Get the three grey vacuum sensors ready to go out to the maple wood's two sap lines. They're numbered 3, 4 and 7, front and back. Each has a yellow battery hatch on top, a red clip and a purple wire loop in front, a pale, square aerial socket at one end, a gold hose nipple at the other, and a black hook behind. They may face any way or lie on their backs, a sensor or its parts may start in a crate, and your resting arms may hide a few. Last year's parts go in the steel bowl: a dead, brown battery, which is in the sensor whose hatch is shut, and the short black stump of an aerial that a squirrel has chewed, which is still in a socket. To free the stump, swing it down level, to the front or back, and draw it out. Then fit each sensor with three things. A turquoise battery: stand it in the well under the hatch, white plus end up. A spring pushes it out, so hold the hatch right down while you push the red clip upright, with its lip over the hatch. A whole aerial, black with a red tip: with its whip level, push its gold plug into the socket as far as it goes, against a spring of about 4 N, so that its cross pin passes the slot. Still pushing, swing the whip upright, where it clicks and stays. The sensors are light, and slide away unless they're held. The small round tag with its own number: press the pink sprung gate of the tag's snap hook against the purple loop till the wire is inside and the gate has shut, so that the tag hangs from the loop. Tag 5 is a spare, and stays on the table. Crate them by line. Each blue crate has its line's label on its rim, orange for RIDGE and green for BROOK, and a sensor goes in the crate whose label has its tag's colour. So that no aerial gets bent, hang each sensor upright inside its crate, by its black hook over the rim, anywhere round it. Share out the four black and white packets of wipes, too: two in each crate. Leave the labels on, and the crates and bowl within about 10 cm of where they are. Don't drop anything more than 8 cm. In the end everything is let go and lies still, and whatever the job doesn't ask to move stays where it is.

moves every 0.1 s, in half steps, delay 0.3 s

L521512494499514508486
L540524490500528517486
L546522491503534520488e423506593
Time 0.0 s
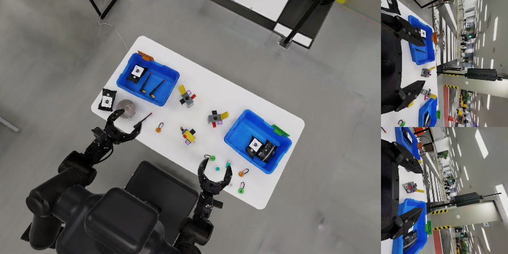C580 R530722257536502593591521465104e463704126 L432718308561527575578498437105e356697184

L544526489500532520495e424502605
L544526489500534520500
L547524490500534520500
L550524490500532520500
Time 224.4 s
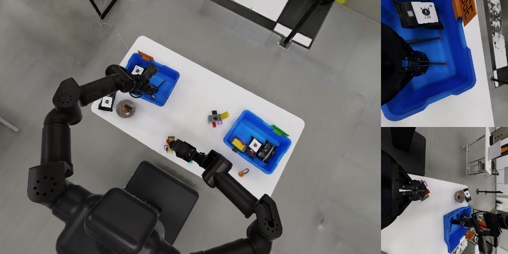C580 R468756274438570536550499587000e555673191 L442781362524594526574499433013e381672299

hold
hold
hold
hold
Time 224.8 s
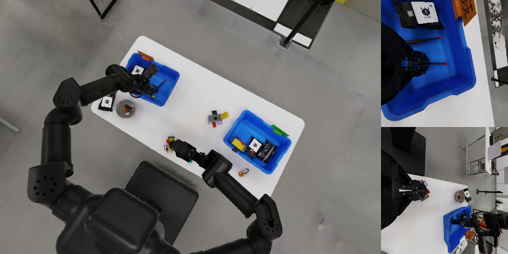C580 R468756274438570536550499587000e555673191 L442781362524594525574499433013e381672299

L499466498
L499432498
L513396500503506498490
L522384493504512495490
L532388473502512496490
L536394461503512498490
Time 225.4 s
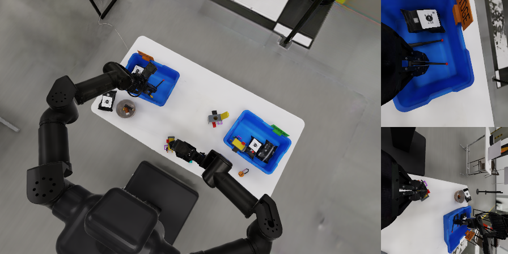C580 R468756274438570536550499587000e555673191 L441774360522594524573500432013e378668300

L546416448502512496490e479486496
L544436445503510498490e485498496
L542462439500510497490
L540474443500510497490
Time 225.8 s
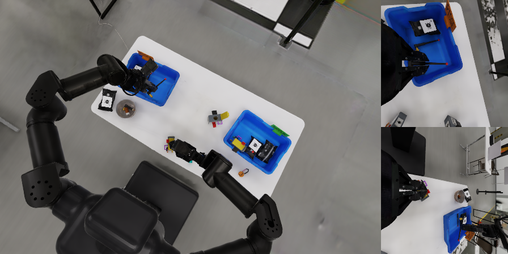C580 R468756274438570536550499587000e555673191 L446754353525594523567500426013e371660300

L536488445500508500490
L539498446502508499490
L539512446500508497490
L535522446499508498490
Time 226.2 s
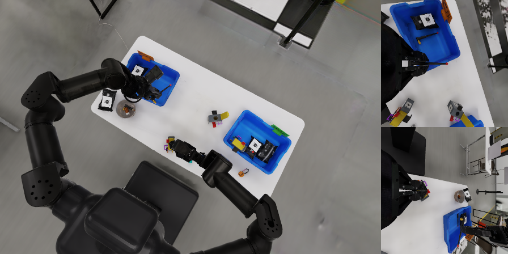C580 R468756274438570536550499587000e555673191 L453747341527594522562500422013e370660299

L530534450500508500490
L530540453500508500490e514536495
L523550460500508500490e514540495
L525552466500508497490
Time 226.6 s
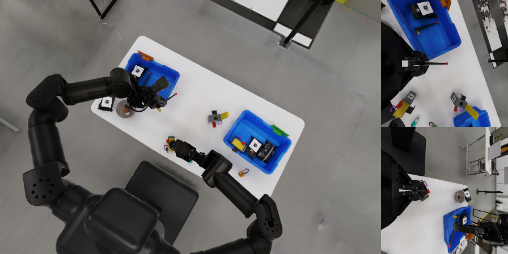C580 R468756274438570536550499587000e555673191 L460751330528594520558500419013e371663299

L519550476500506497490
L513546480500506500490
L507538490
L506518495
